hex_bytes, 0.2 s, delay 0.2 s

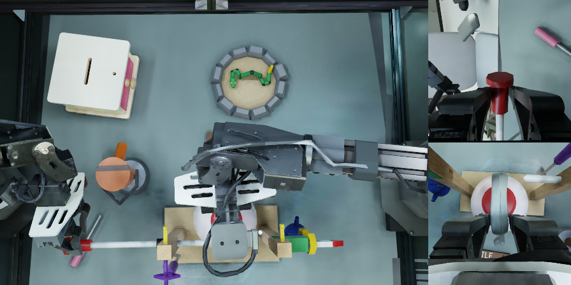R 18 663 -33, 4 91 -41, -100 0 -8, 23. L -242 684 -103, 2 65 -76, -1 76 65, 18. Camera 858, 0 99 12, 100 0 0

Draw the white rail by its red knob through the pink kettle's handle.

845813833800800800FFF7FB7FD804800800800FFF
